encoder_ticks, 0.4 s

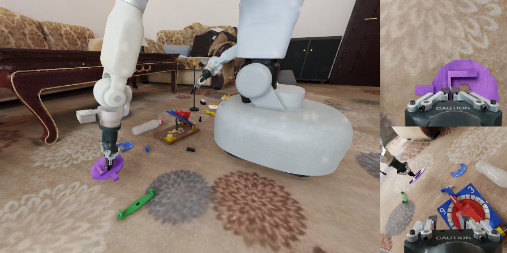R joints -24 34 -43 93 70 -21 -29, 395 -55 265, 13 82 -55, 69 -47 -54, 41. L joints -21 -46 141 -60 148 7 -6, 397 584 80, 17 14 -97, 96 -24 13, 5. Camera -126 840 474, 47 -78 -41, -86 -52 0
1777,2438,1559,3101,2849,1812,1718,41,1812,1527,3648,1368,3735,2131,1979,5

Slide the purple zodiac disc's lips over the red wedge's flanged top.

1700,2372,1630,3088,3229,1658,1650,40,1659,1566,3683,1213,3702,2212,1981,0
